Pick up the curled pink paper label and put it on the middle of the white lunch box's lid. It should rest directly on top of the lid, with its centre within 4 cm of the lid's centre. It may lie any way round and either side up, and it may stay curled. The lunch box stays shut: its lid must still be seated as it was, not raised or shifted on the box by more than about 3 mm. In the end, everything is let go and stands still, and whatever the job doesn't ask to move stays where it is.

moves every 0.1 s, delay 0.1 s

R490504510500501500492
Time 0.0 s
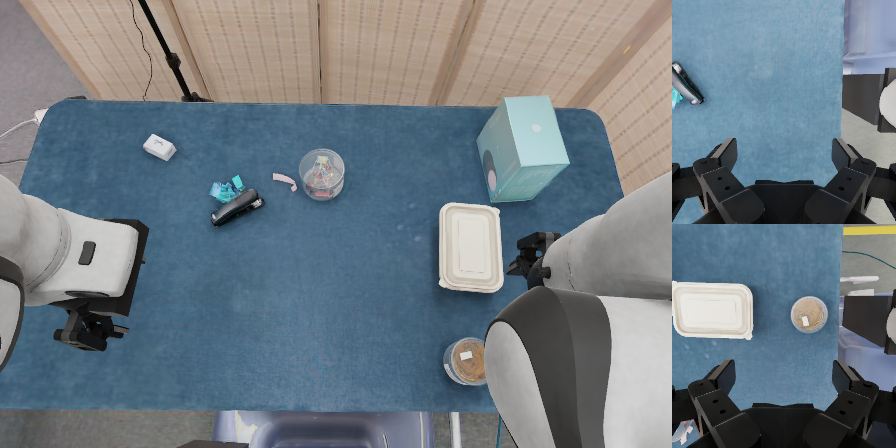C569 R555630273501600501495501400085e547547154 L429632276502600499496499400085e423547159

R480508520499502499492
R470513529498503499487
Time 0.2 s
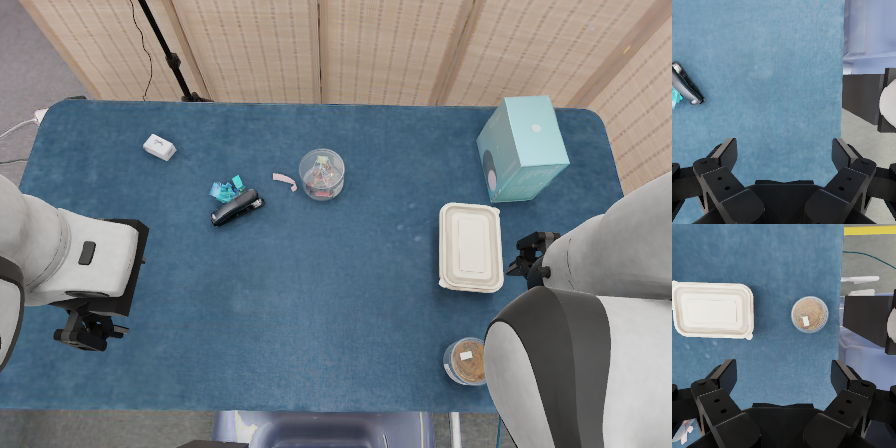C569 R555630273502600501495501400080e547546154 L429632276502600499496499400085e423547159

R463517535497503500493
R461519538496503500495
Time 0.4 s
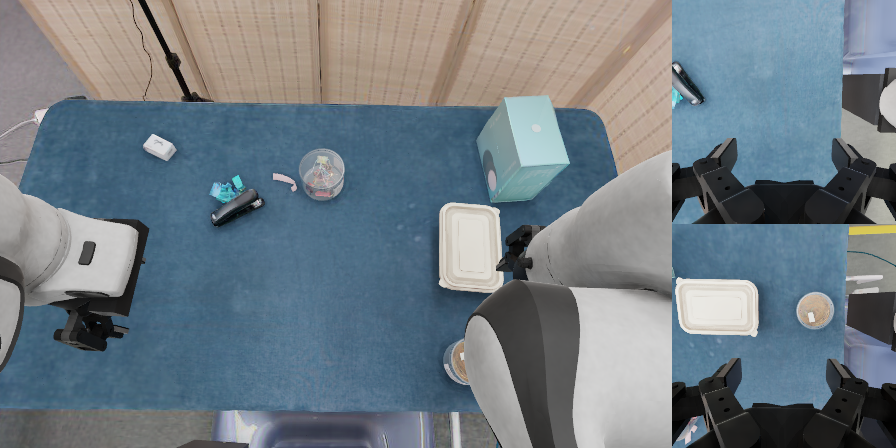C569 R551631277503600502494502400072e547545157 L429632276502600499496499400085e423547159

R462519540496504500493
R462519541496504500493
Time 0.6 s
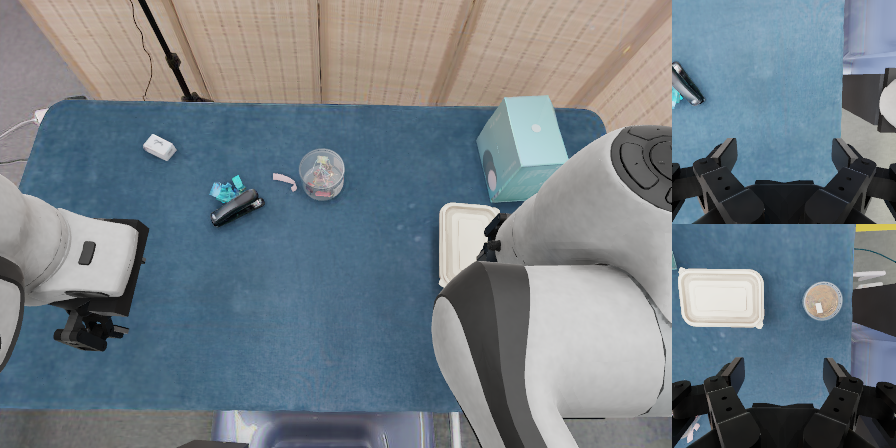C569 R546633281503600501493501400068e547543163 L429632276502600499496499400085e423547159

R461519541496505501495
R470515531497504501500
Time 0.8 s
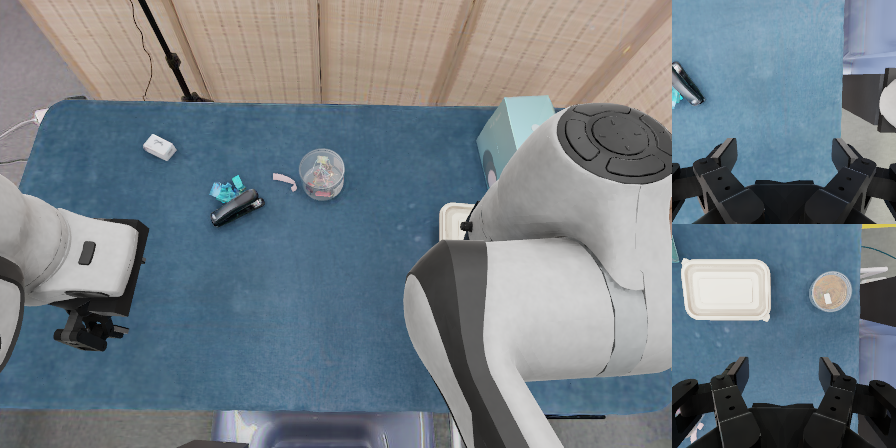C569 R541635286504600500492500400062e547541170 L429632276502600499496499400085e423547159

R470515531497504501493
R469515532497504501493
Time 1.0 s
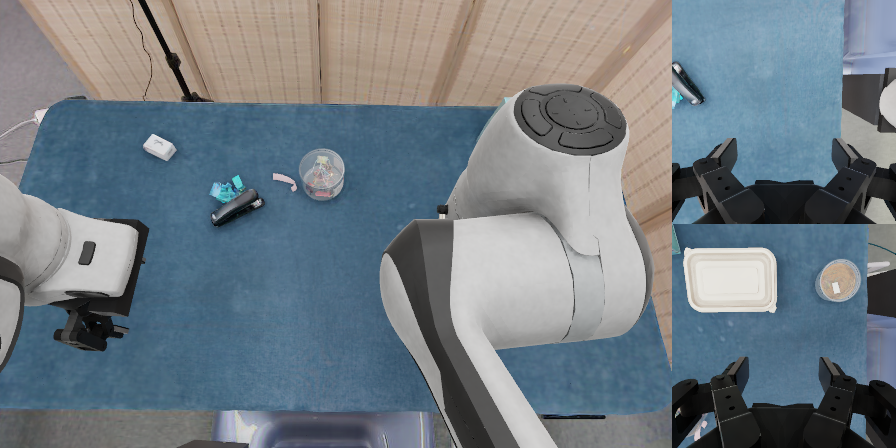C569 R537637290504600499491499400061e546540177 L429632276502600499496499400085e423547159

R465516536497504501495
R471514529498503501500
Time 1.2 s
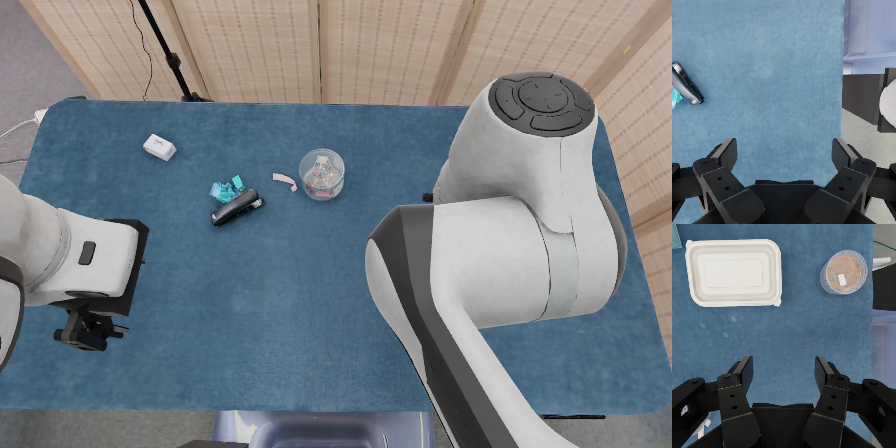C569 R533639294504600498489498401055e546539182 L429632276502600499496499400085e423547159

R470516531497503500492
R469517532497504500492
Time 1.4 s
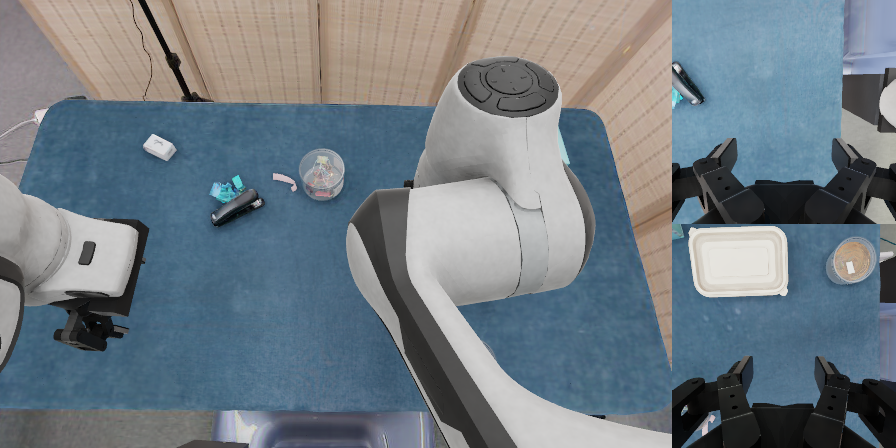C569 R530640297504600497489498401055e545539186 L429632276502600499496499400085e423547159

R466518536497504499495
R473515530498503499500
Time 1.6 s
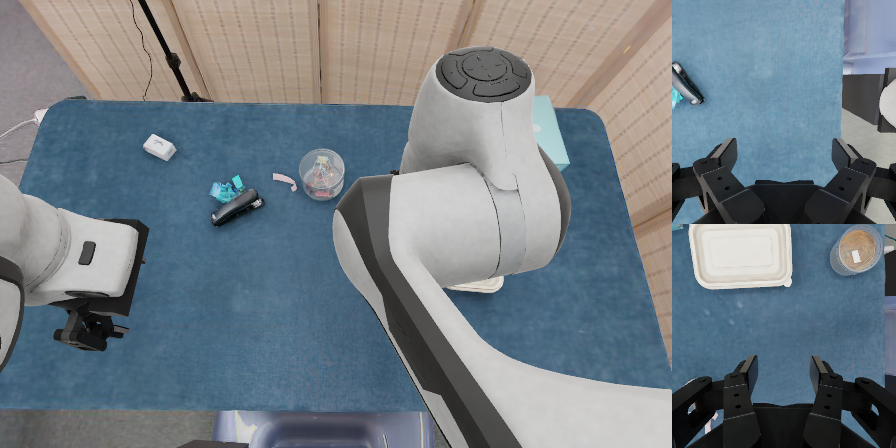C569 R525642301504600496487497401047e545539193 L429632276502600499496499400085e423547159

R472516532498503499493
R471517534498503498493
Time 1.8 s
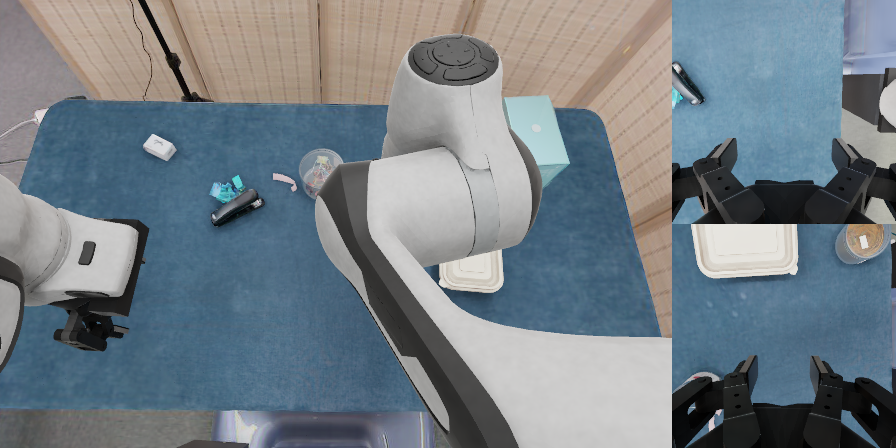C569 R520643305503600495486496401047e545539199 L429632276502600499496499400085e423547159

R468518538498504498492
R474516531498503498500
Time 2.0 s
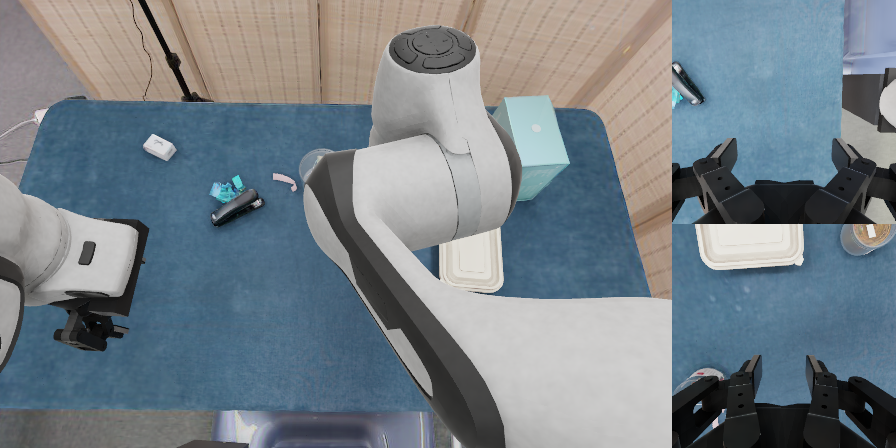C569 R517645309504600495484495401040e544540204 L429632276502600499496499400085e423547159

R473517532498503498492
R472518533497503498492
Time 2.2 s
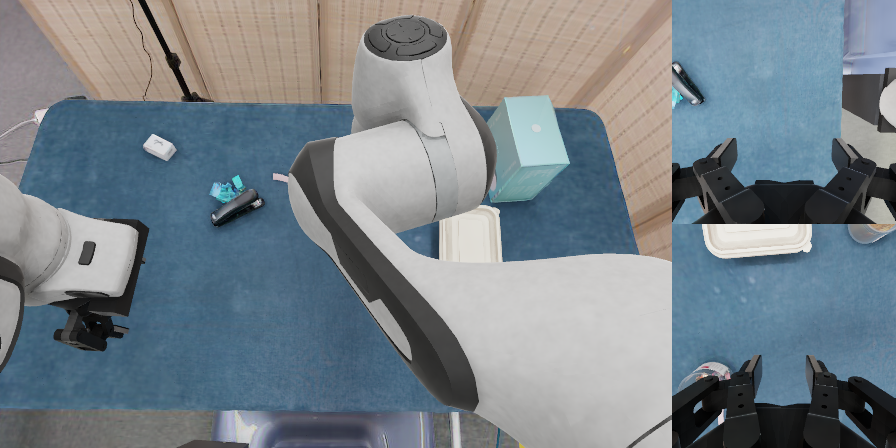C569 R513647313504600494483495402039e544541209 L429632276502600499496499400085e423547159

R468518536497503498493
R474515529497503498500
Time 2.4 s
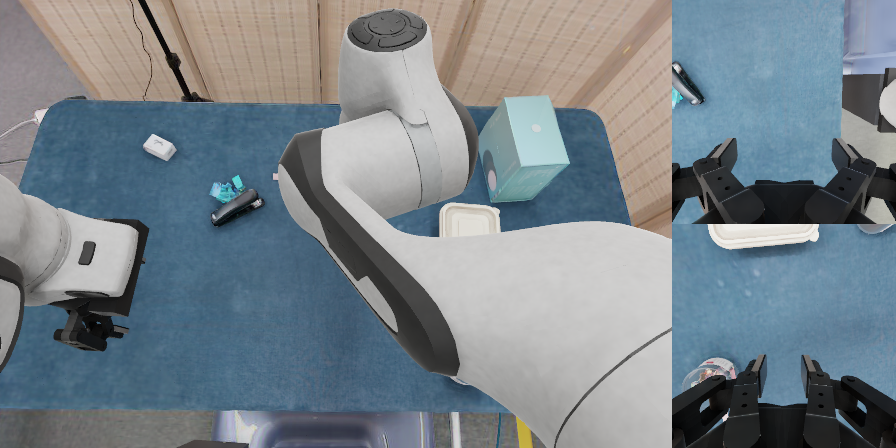C569 R509648317504600494482495402032e543543215 L429632276502600499496499400085e423547159

R473516529496503498500
R472516530496503497500
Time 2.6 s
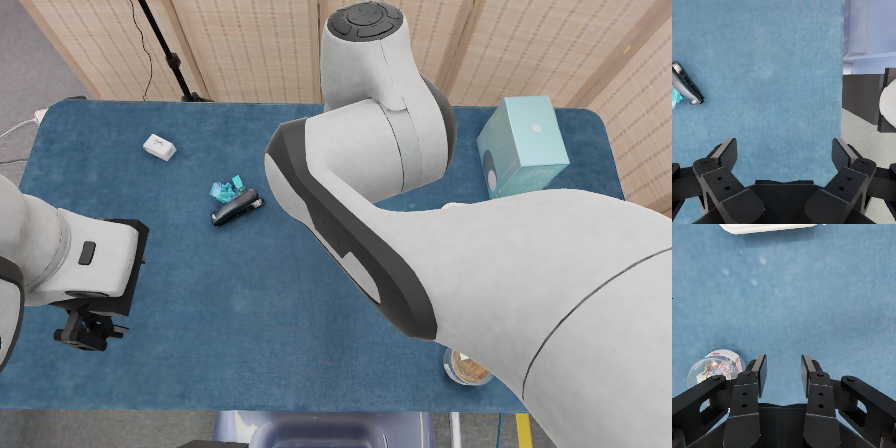C569 R505650322504600494481495402032e542545220 L429632276502600499496499400085e423547159

R469517534496504497500
R475514527496503497500
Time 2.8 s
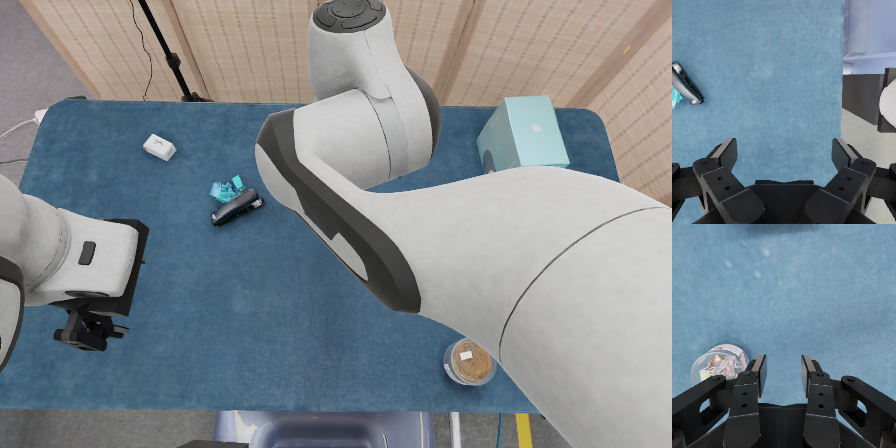C569 R501652326504600494480495402032e541547225 L429632276502600499496499400085e423547159

R474516528496503498500
R473517530496503497500
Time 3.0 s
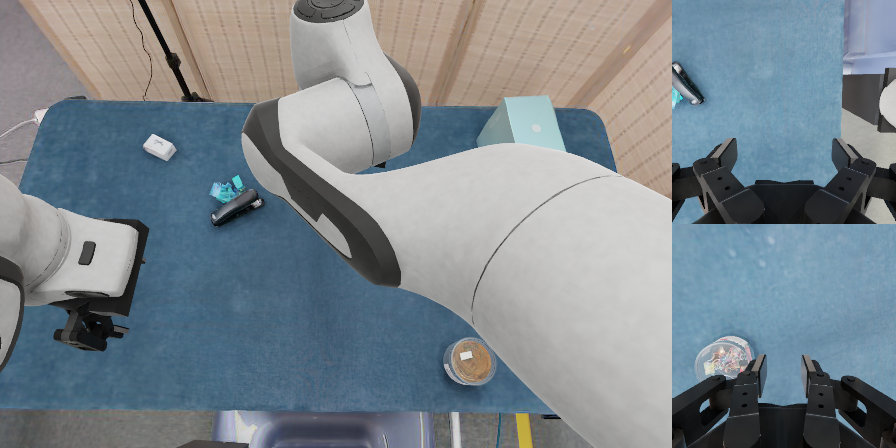C569 R497653329505600493479494402032e539550230 L429632276502600499496499400085e423547159

R469517534496504497500
R475515528496503497500
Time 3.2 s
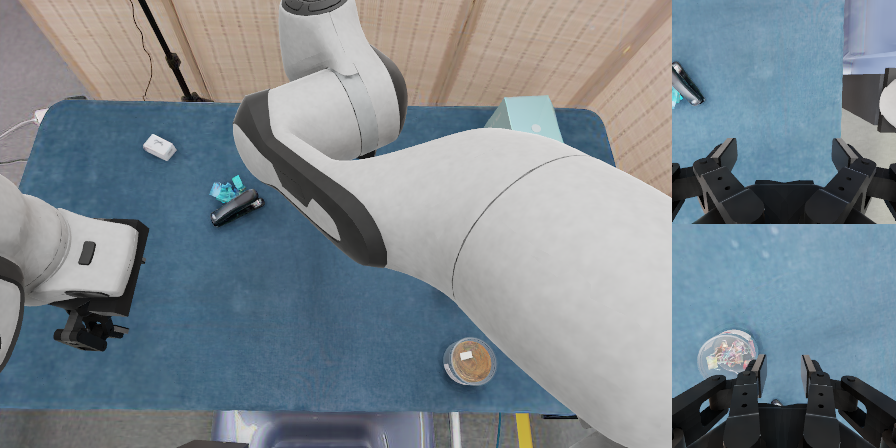C569 R493655333505600492478493403032e538553235 L429632276502600499496499400085e423547159

R474517530496503497500
R473518532496504497500
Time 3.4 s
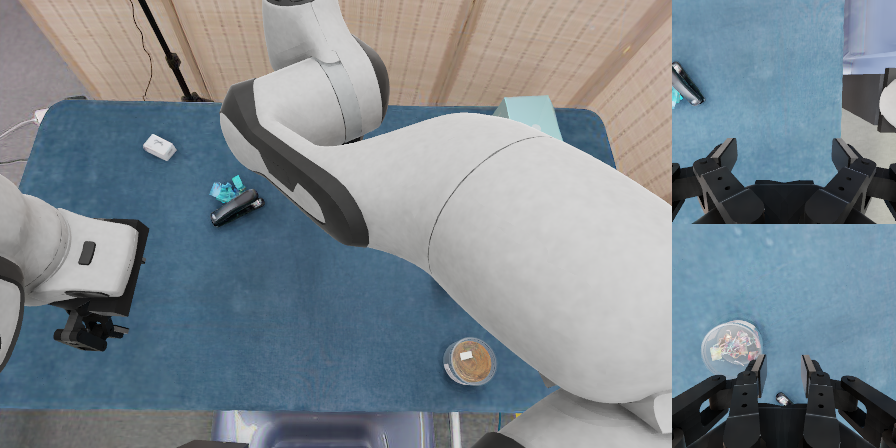C569 R489656337505599491477492403032e536557239 L429632276502600499496499400085e423547159

R470519536496504497500
R476517529497503497500
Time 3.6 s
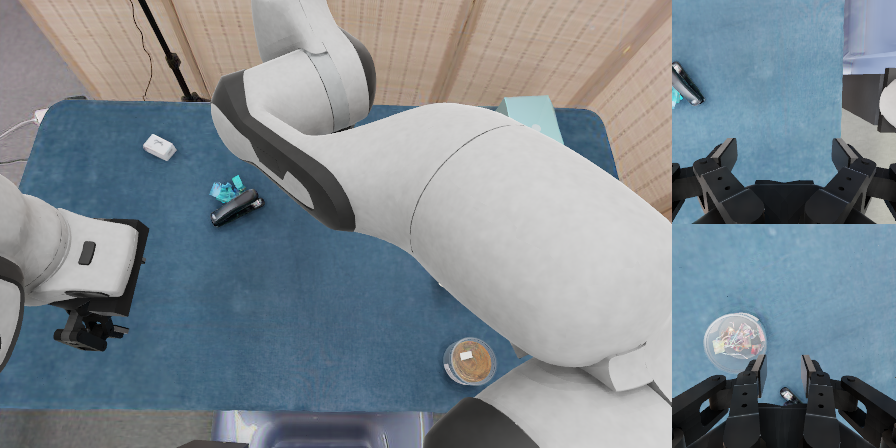C569 R485658340505599490475491403032e534561244 L429632276502600499496499400085e423547159

R476522529497503497500
R476526530498503497500
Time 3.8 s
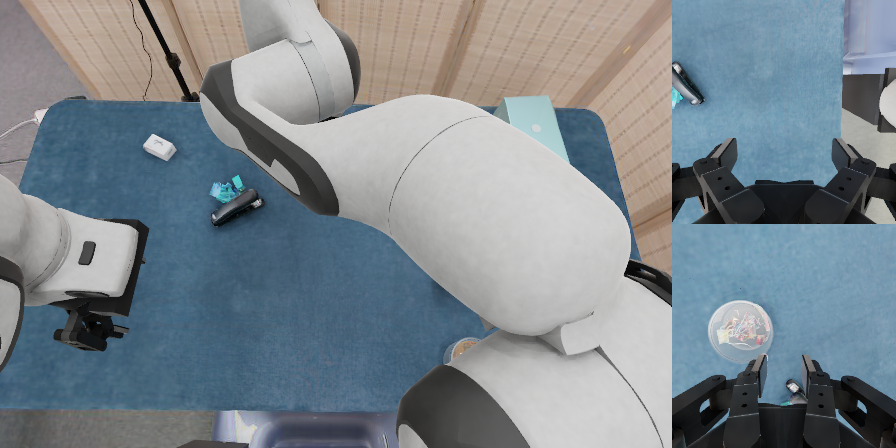C569 R481660344505599489475491404032e532566248 L429632276502600499496499400085e423547159

R473529533498502497500
R479524527498502497500
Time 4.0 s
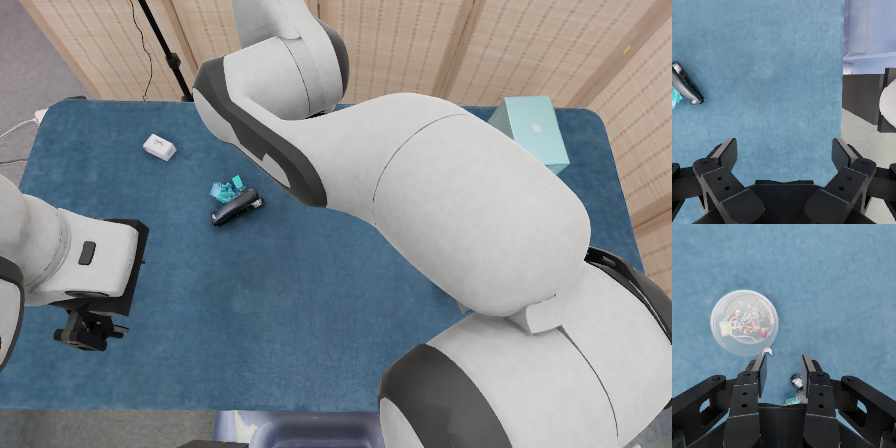C569 R477663347505599489474490404032e529572251 L429632276502600499496499400085e423547159

R480531525498502497500
R482536524498502498500
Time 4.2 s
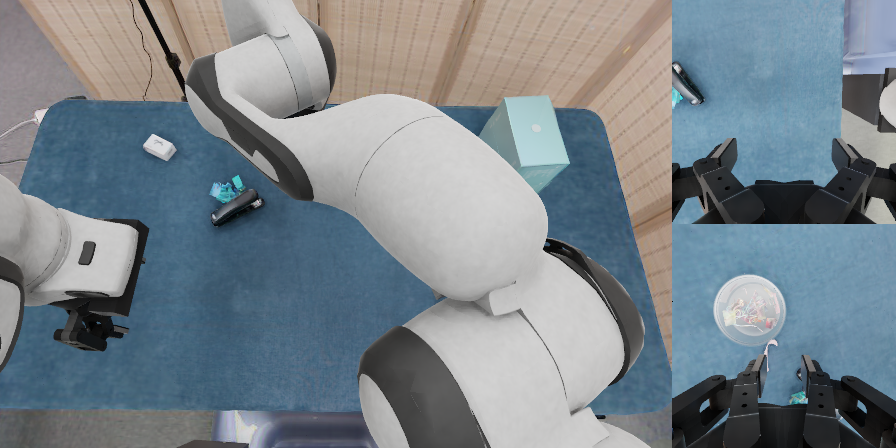C569 R474666351505599488474490404032e526578255 L429632276502600499496499400085e423547159

R481541524
R486534519
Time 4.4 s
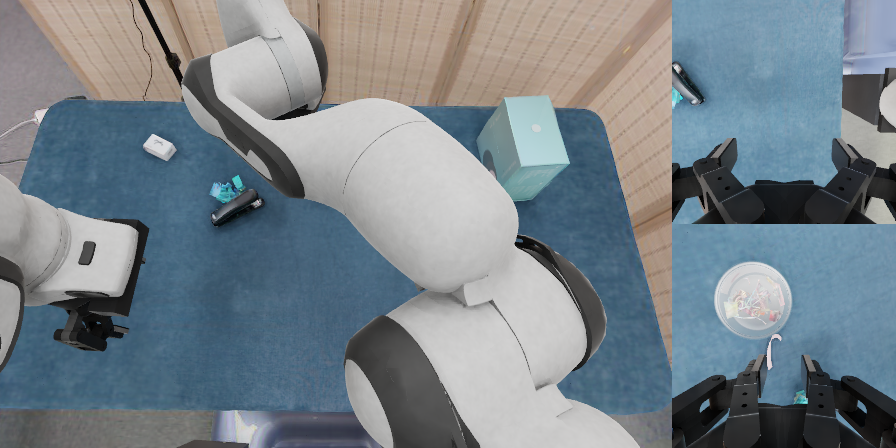C569 R471670353505599487473489404032e524584258 L429632276502600499496499400085e423547159

R488539516
R491540512
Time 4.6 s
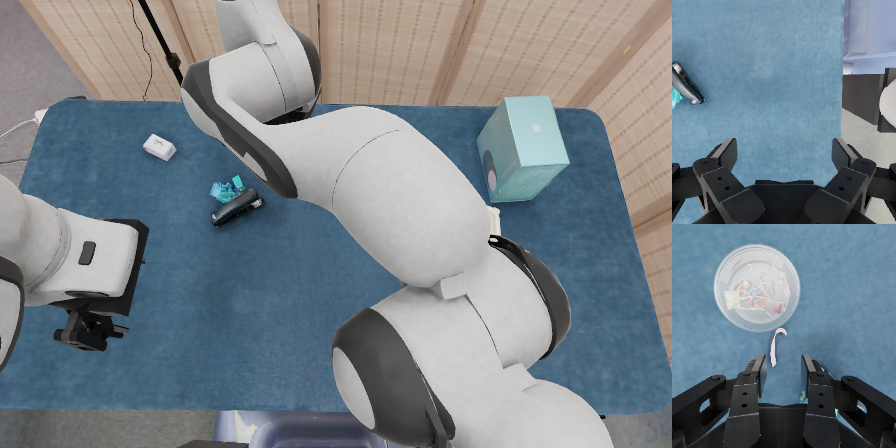C569 R469675356505599487473489404032e522591260 L429632276502600499496499400085e423547159

R493540510
R495537508500501497500
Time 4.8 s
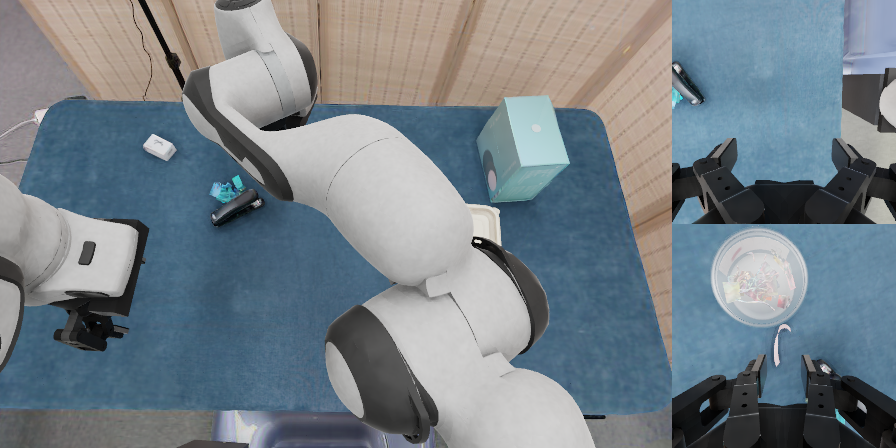C569 R467680357505599487473488404032e520596261 L429632276502600499496499400085e423547159

R497533506
R499527504
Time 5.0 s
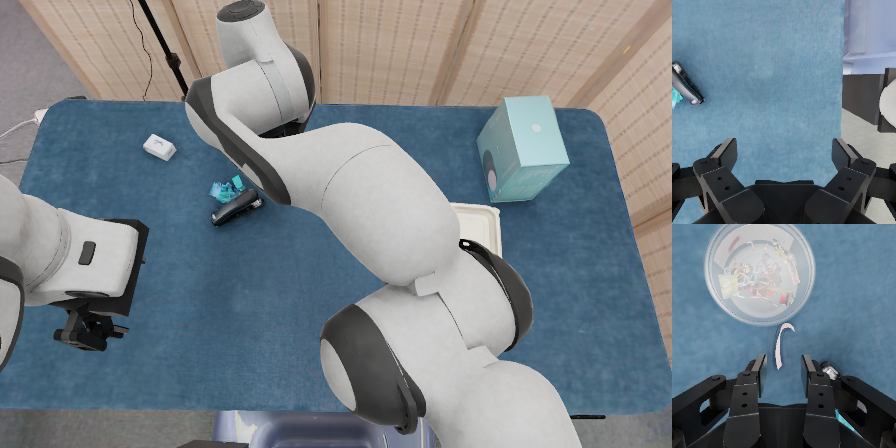C569 R467686358505599486473488404032e519600262 L429632276502600499496499400085e423547159

R500523503
R500519504
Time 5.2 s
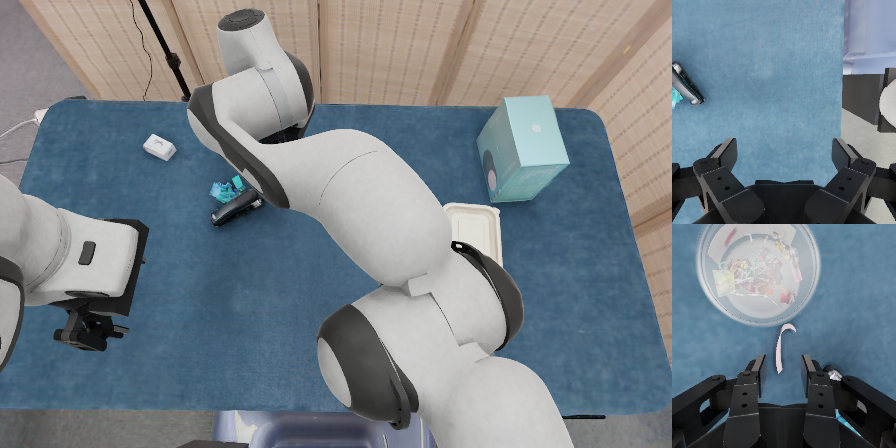C569 R466689357506599485473488405032e518603263 L429632276502600499496499400085e423547159

R500517505
R499516505
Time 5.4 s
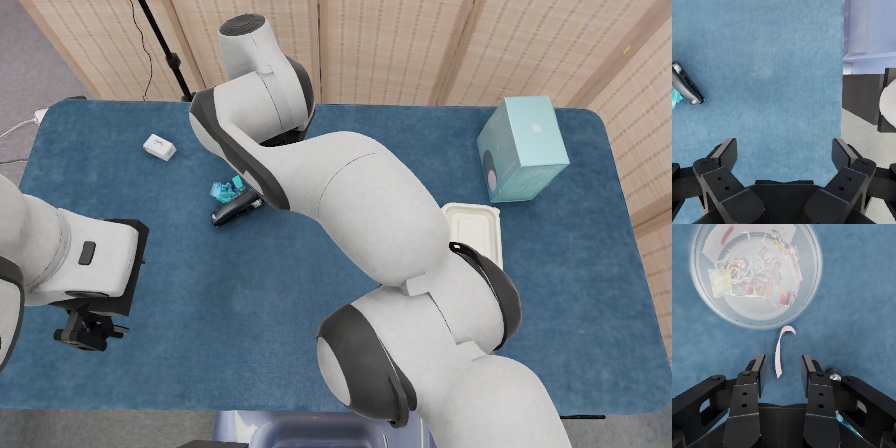C569 R467691357506599485473487405032e518604263 L429632276502600499496499400085e423547159

R499516505
R499517504
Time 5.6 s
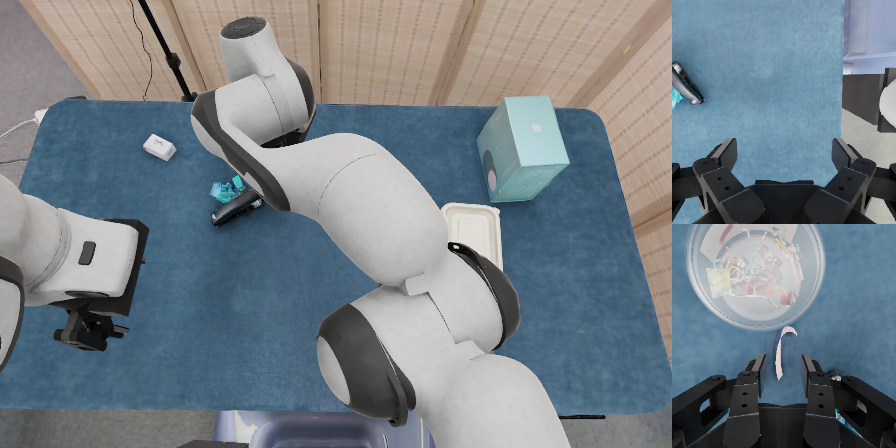C569 R467692357506599485473487405032e518605263 L429632276502600499496499400085e423547159

R499516504
R499513504
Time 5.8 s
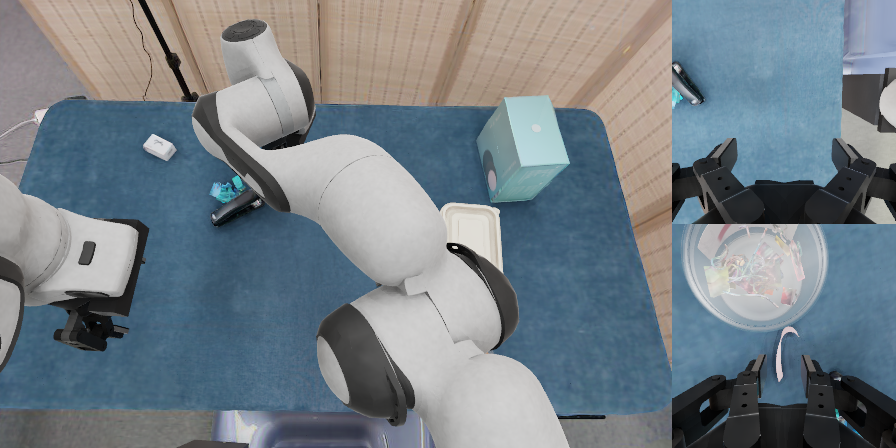C569 R467694357506599485473487405032e518605263 L429632276502600499496499400085e423547159

R499510504
R499508504
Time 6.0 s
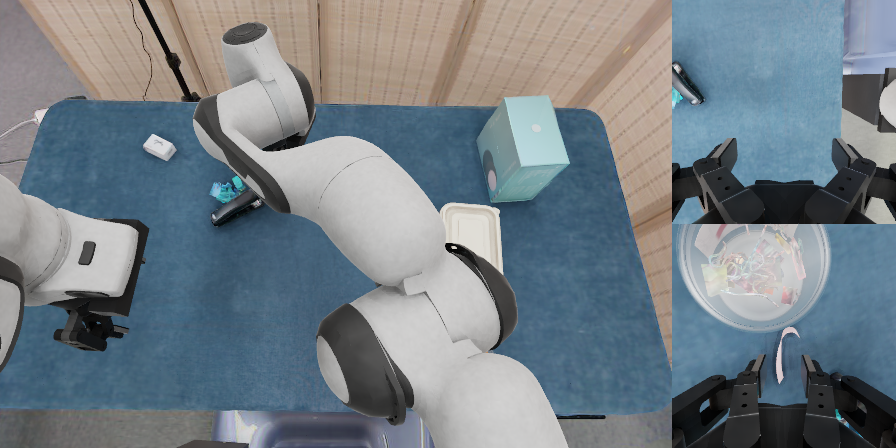C569 R467695357506599485473487405032e518606263 L429632276502600499496499400085e423547159

R499507505
R499507505
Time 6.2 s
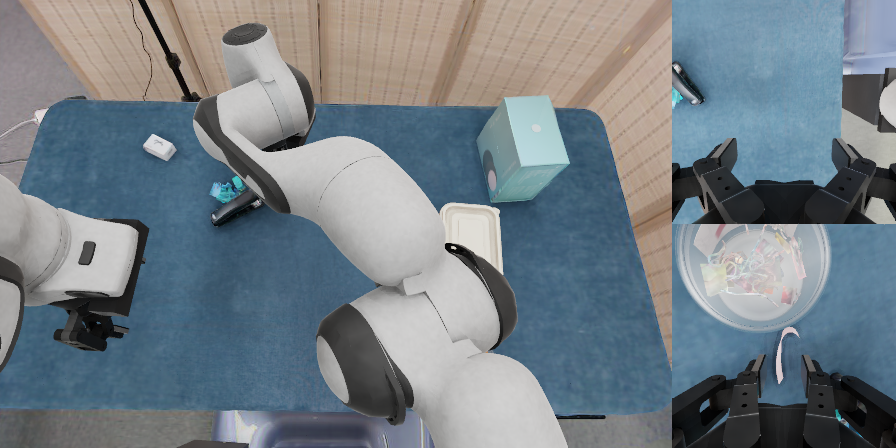C569 R467695357506599485473487405032e518606263 L429632276502600499496499400085e423547159

R499507504
R499505503
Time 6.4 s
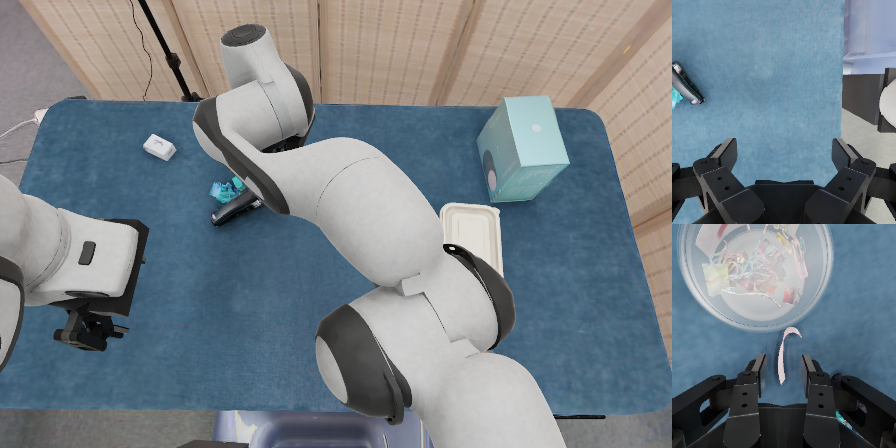C569 R467696358507599486472488405032e518607263 L429632276502600499496499400085e423547159

R500503502
hold
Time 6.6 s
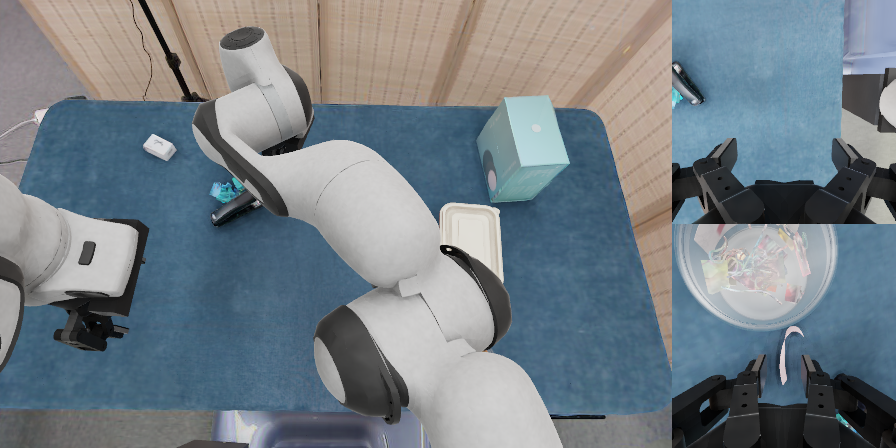C569 R466697358508599486472489405032e517608263 L429632276502600499496499400085e423547159

hold
hold
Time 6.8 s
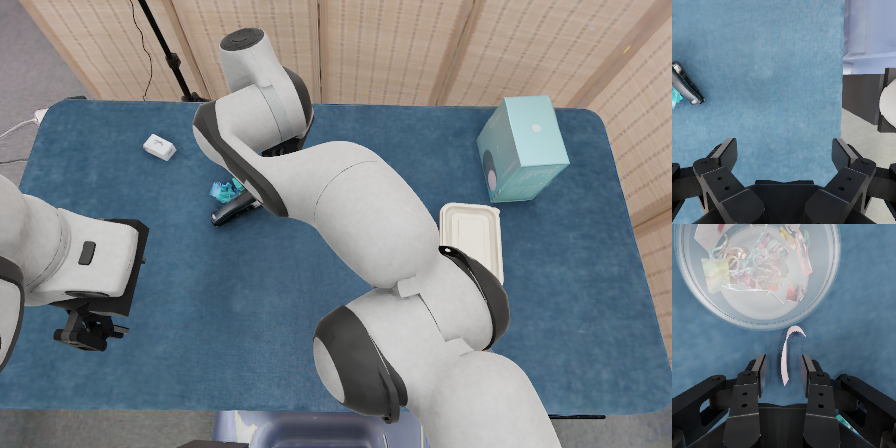C569 R466697358508599487472489405032e517608263 L429632276502600499496499400085e423547159

hold
hold
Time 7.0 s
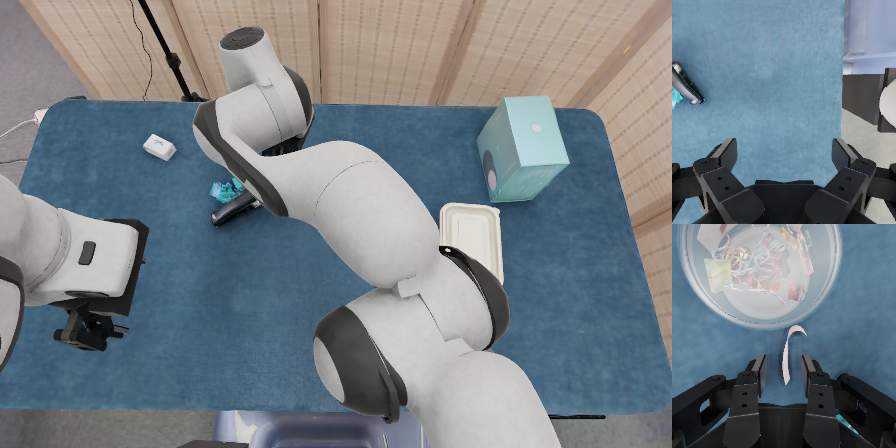C569 R466697359507599487472490405032e517608263 L429632276502600499496499400085e423547159

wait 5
R499502498
R497503498
R497507498
R496511498
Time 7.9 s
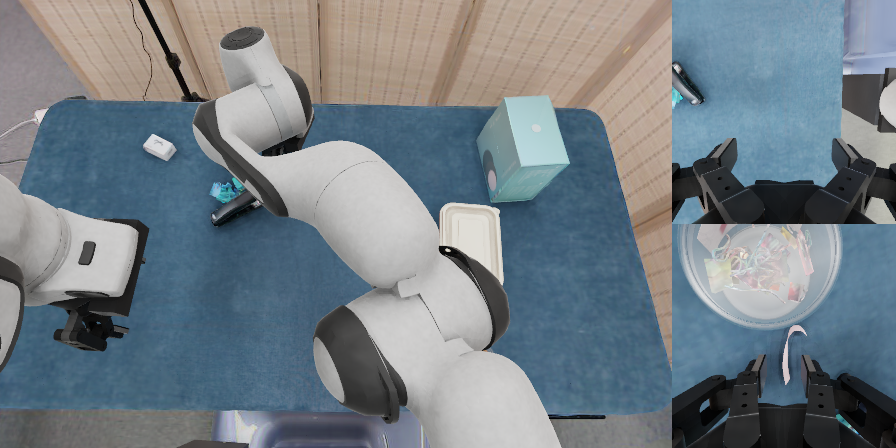C569 R466697358507599487472490405032e517608263 L429632276502600499496499400085e423547159

R497514498
R497515499
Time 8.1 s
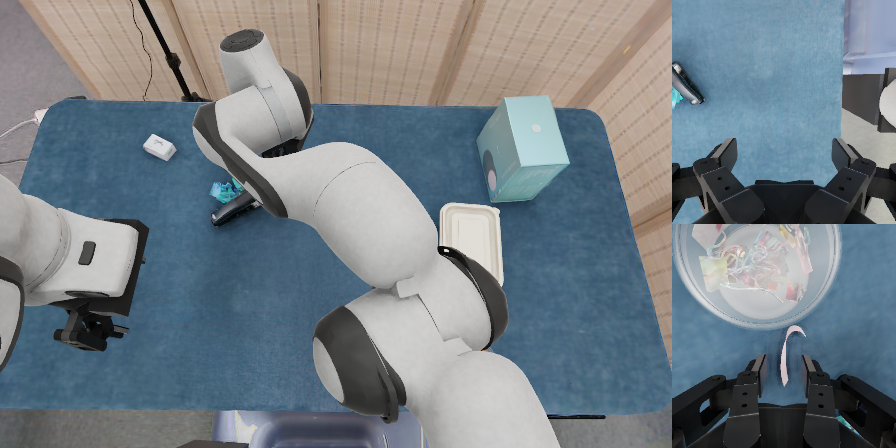C569 R466698358508599486472489405032e517609263 L429632276502600499496499400085e423547159

R498512500
R498509502
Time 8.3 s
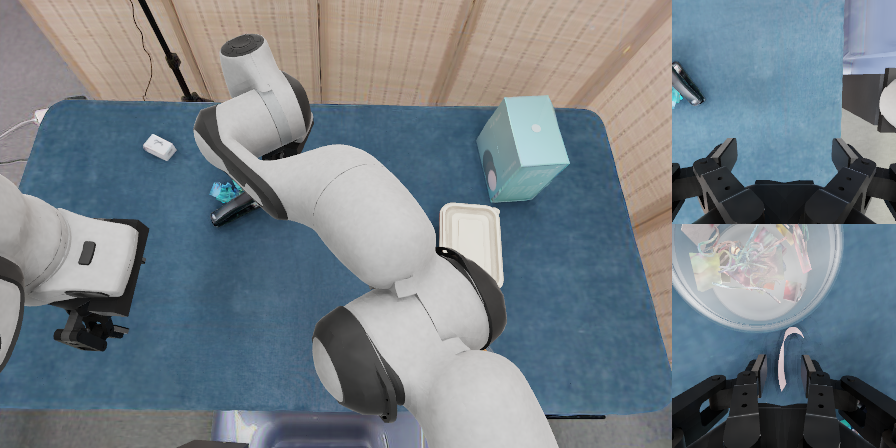C569 R466700357508599486472488405032e517610263 L429632276502600499496499400085e423547159

R498506502
R498504502
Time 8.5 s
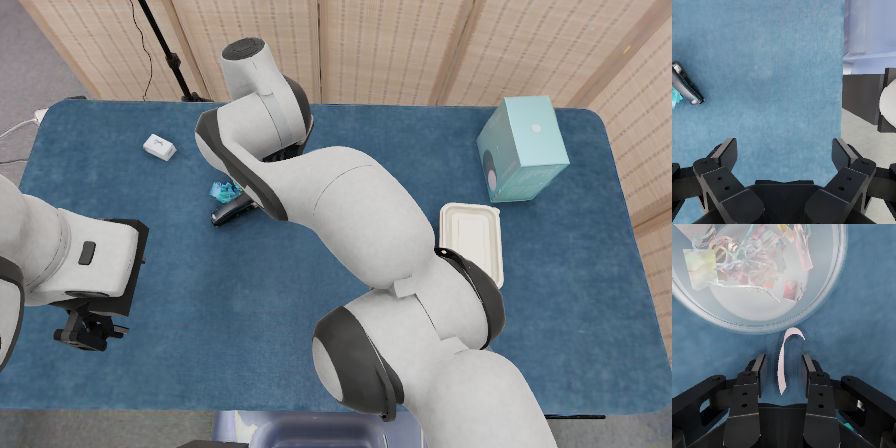C569 R466702357508599486472488405032e517610263 L429632276502600499496499400085e423547159

R498502502501501500469
R498502502501501500469
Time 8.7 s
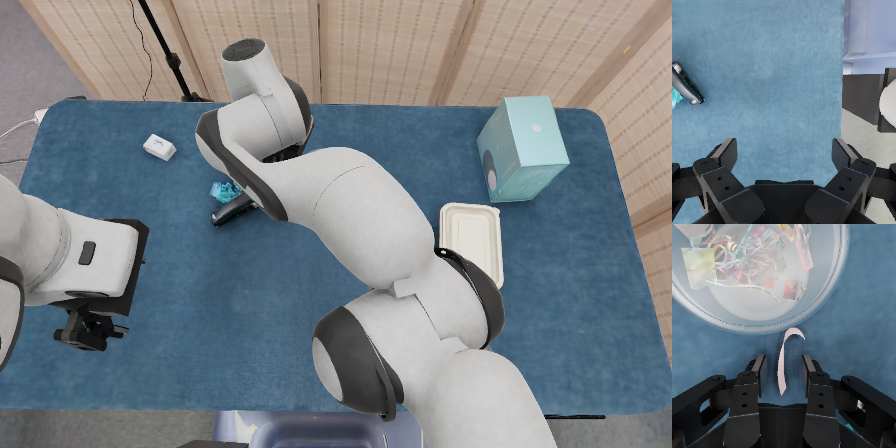C569 R466702357508599486472488405030e517611263 L429632276502600499496499400085e423547159

R498502502501501500472
R498502502501500500482
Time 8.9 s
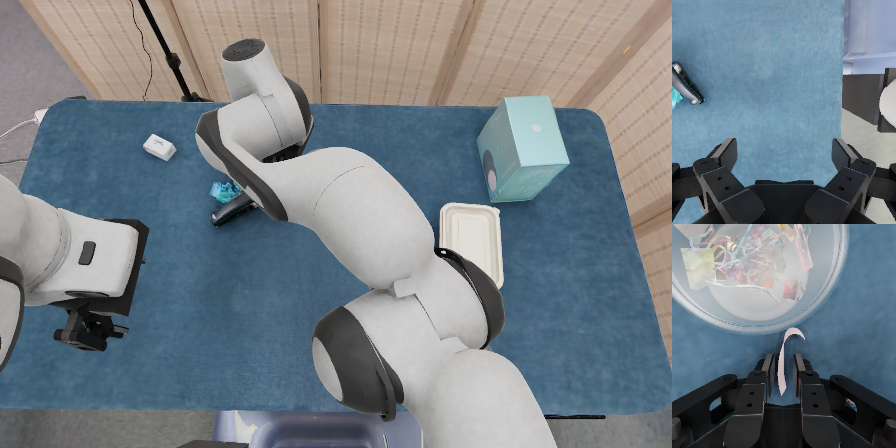C569 R466702357508599486472488405013e517611263 L429632276502600499496499400085e423547159

R498502502501500500491
R499504501
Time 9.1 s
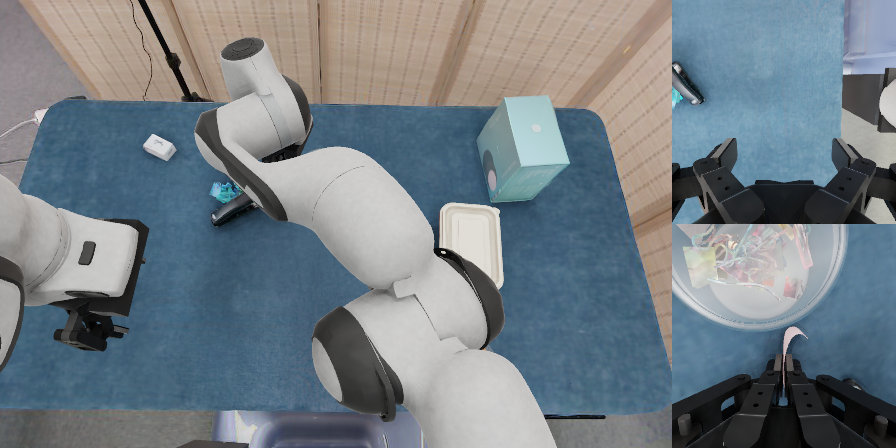C569 R466701357508599486472489405002e517611263 L429632276502600499496499400085e423547159

R500503501
R500503501
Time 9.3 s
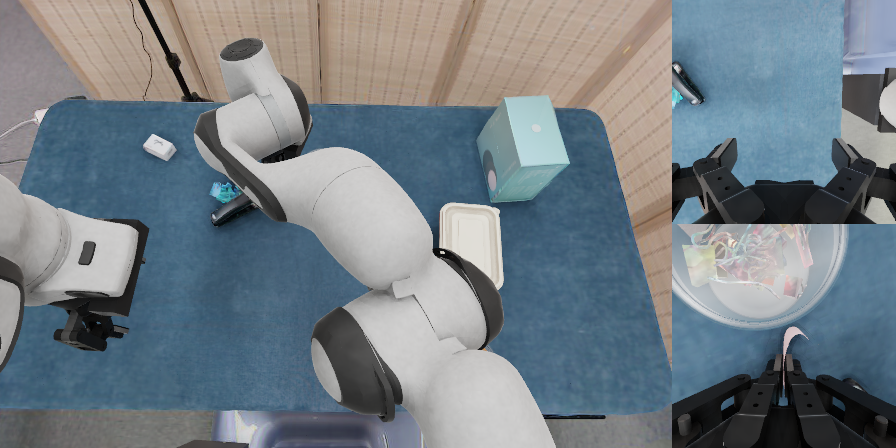C569 R465702357508599487472489405002e516611263 L429632276502600499496499400085e423547159

R500503501
R500503501
R500503501
R500503501
R500502501
R500501500
R500493500
R500485500
R500467500
R500449500
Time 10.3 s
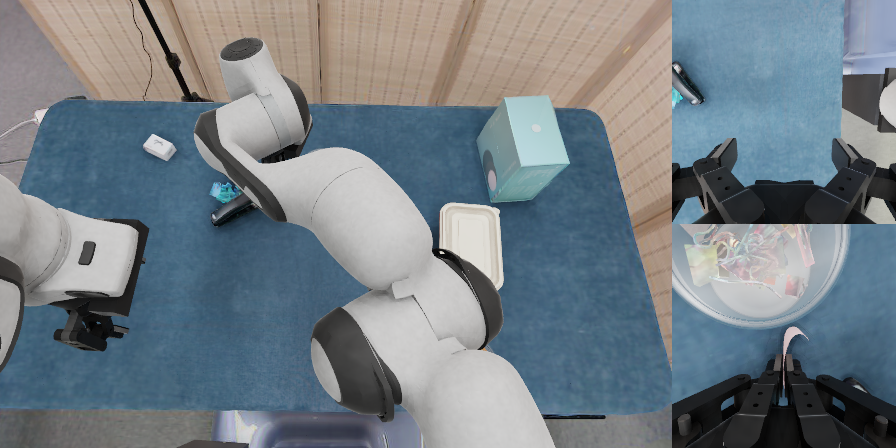C569 R465701358508599487471490405002e516611263 L429632276502600499496499400085e423547159

R501431498
R502419493
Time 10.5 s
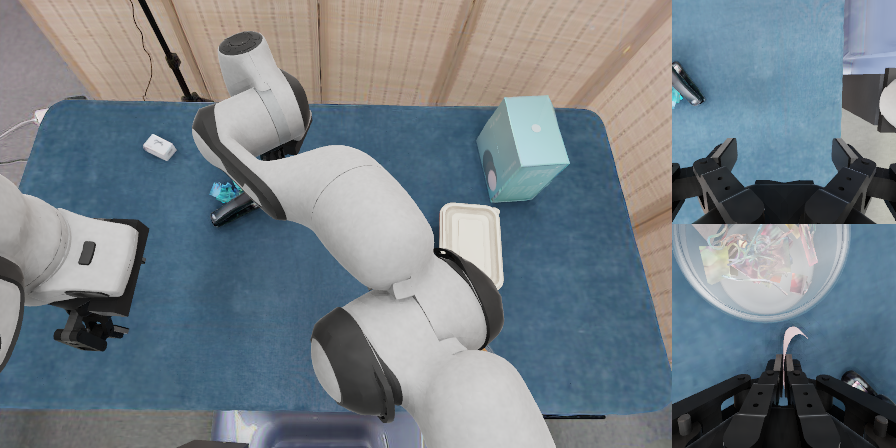C569 R465697360507599489471491405002e516610263 L429632276502600499496499400085e423547159

R503434490
R502455488496500500498
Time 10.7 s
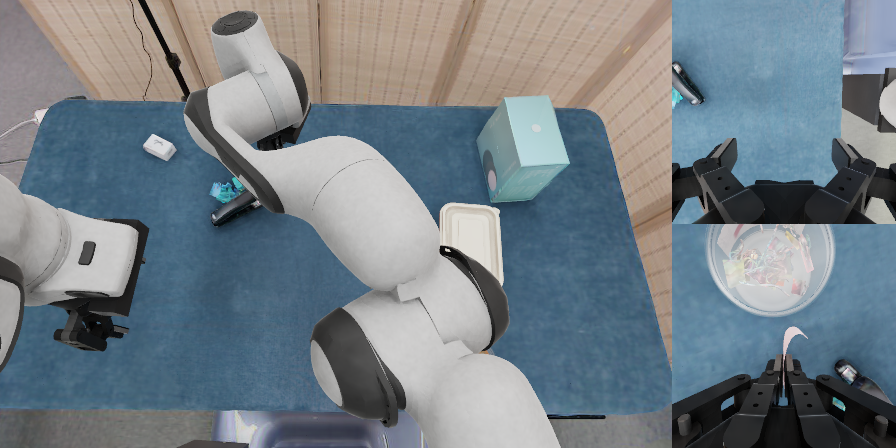C569 R465690361507599490471492405002e516607263 L429632276502600499496499400085e423547159

R502476487496500500498
R502488486495500500499
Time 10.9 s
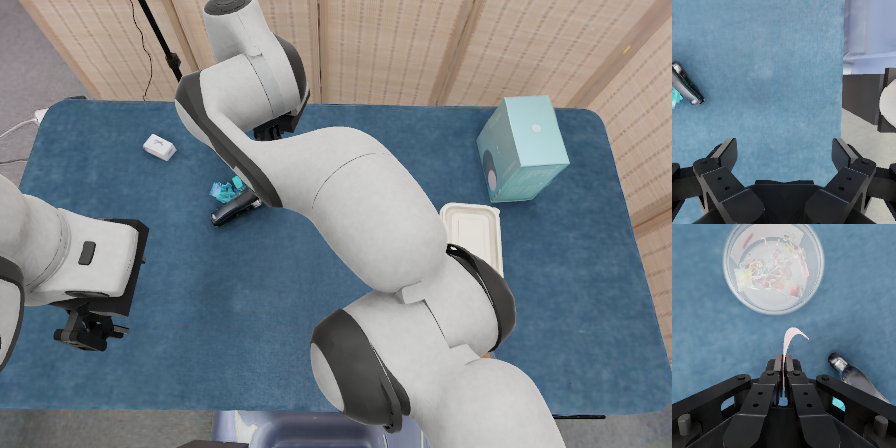C569 R465681361507599491471493404002e517603262 L429632276502600499496499400085e423547159

R502492486495500500499
R502491486495500500499
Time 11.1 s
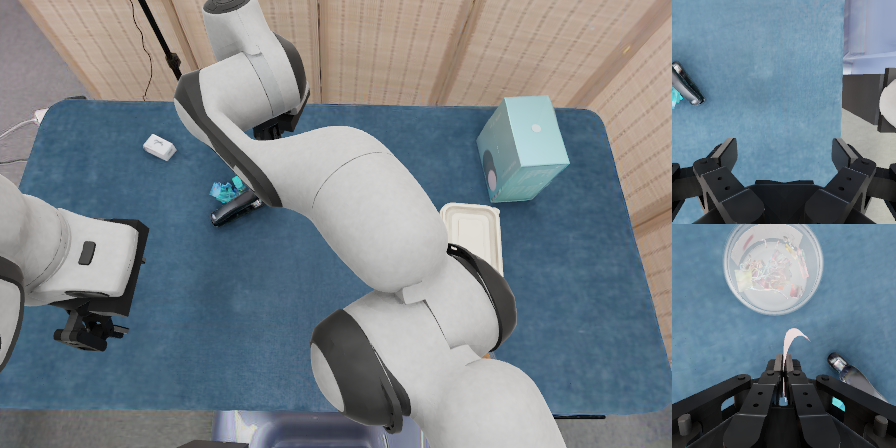C569 R465681361508599490471493405002e517603262 L429632276502600499496499400085e423547159

R501491489496500501499
R501490492
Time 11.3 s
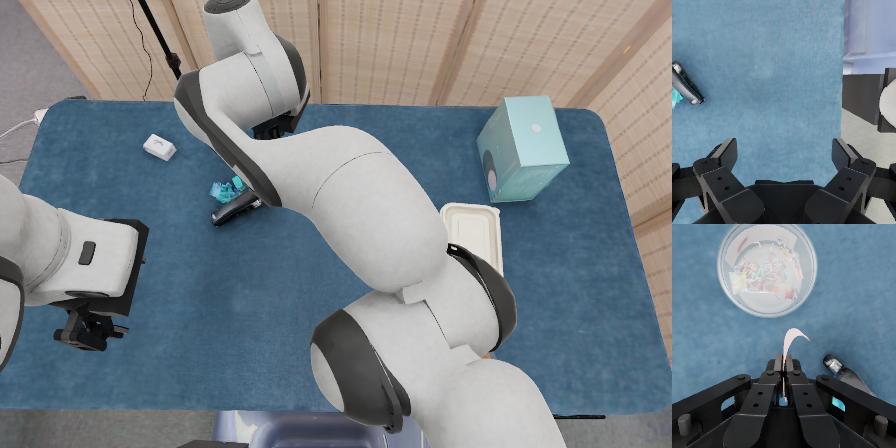C569 R465681359508599488471491405002e517603262 L429632276502600499496499400085e423547159

R502491495
R502494497
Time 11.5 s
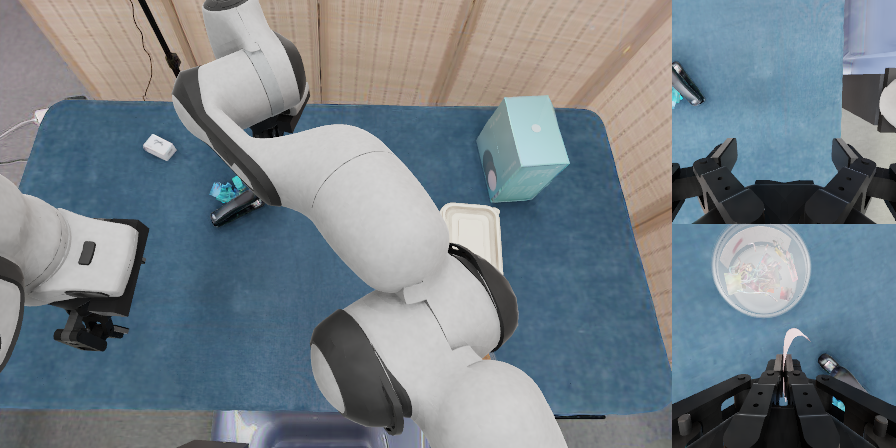C569 R465680358507599487471490405002e517602262 L429632276502600499496499400085e423547159

R503498498
R502501499
